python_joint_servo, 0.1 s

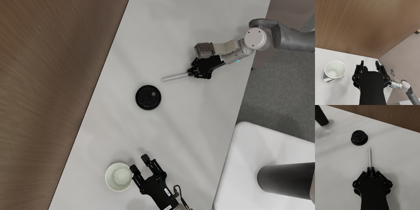R joints 11 41 -18 -99 30 46 17, 509 -219 15, 64 39 -67, 52 -86 0, 7. L joints -12 19 1 -104 -68 39 -2, 566 133 228, 80 -59 -6, -41 -63 66, 47. Camera 517 133 1058, 6 -19 -98, -95 -30 0
right.servo_j([0.200, 0.722, -0.318, -1.729, 0.529, 0.808, 0.305])
right.gripper.move(0.007)
left.servo_j([-0.209, 0.328, 0.026, -1.818, -1.182, 0.683, -0.043])
left.gripper.move(0.047)

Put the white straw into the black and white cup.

right.servo_j([0.198, 0.722, -0.309, -1.740, 0.534, 0.804, 0.311])
right.gripper.move(0.003)
